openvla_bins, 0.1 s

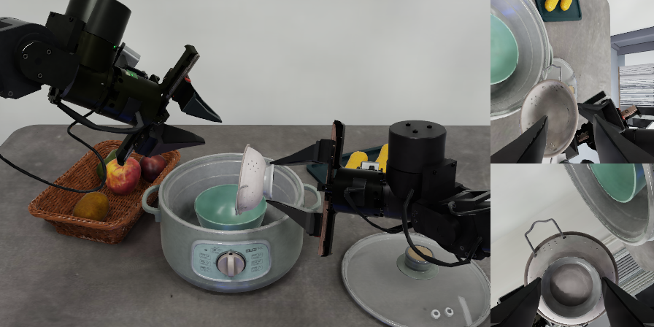R 42 26 672, -88 -10 46, -12 99 -3, 48. L -51 -45 643, 73 26 63, 60 -69 -41, 34. Camera 581, 0 -86 -50

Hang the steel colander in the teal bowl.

127 126 130 128 125 132 13 129 128 127 128 129 128 100
